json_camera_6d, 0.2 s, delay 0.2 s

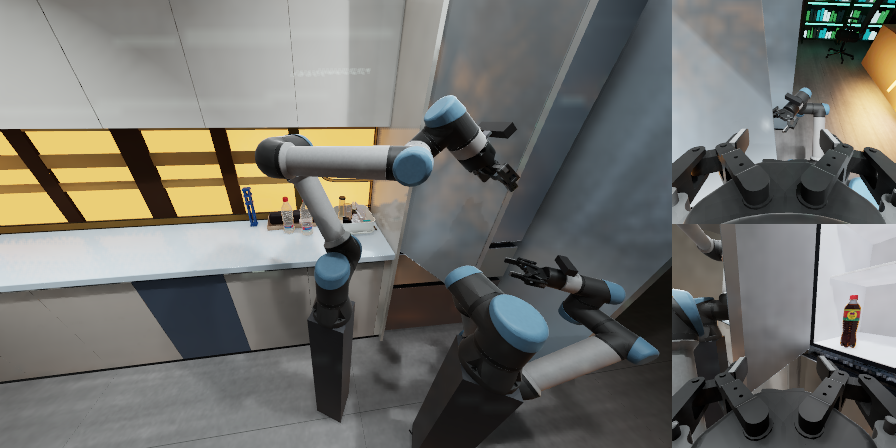R 703 173 805, -88 -23 40, 47 -43 77, 85. L 469 -119 572, 78 50 38, 14 46 -88, 85. Camera 666, 0 -87 -49
{"right": {"position": [0.703, 0.173, 0.805], "rotation": [0.007, -0.873, -0.488, 0.466, -0.429, 0.774], "gripper": 0.085}, "left": {"position": [0.469, -0.119, 0.572], "rotation": [0.613, -0.734, -0.292, 0.135, 0.462, -0.876], "gripper": 0.085}}

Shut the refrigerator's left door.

{"right": {"position": [0.703, 0.173, 0.805], "rotation": [0.007, -0.873, -0.488, 0.465, -0.429, 0.774], "gripper": 0.085}, "left": {"position": [0.454, -0.080, 0.670], "rotation": [0.579, -0.757, -0.303, 0.166, 0.474, -0.865], "gripper": 0.085}}
